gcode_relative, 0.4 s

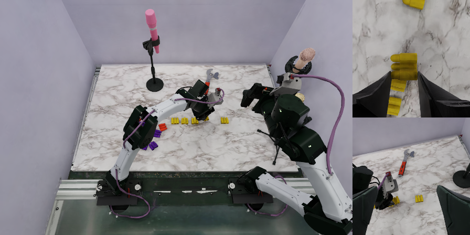R 242 -251 403, 99 -4 -15, -7 -98 -18, 87. L 348 -109 77, 14 -61 -78, -97 -24 2, 36. Camera -174 46 947, 51 -1 -86, -1 -100 0

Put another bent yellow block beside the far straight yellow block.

T2 G91 G1 X13.0 Y-31.9 Z-14.1 A-2.8 B-1.9 C-5.5 S21.0
